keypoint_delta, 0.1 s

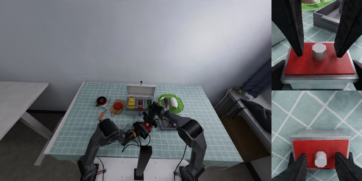R 116 797 410, -8 100 -2, 62 3 -79, 39. L 101 828 399, 73 37 57, 61 0 -79, 84. Camera 865, 2 71 70, 100 -2 0

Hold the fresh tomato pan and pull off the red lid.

R500506498501500497495500504 L500500500496500505504500495
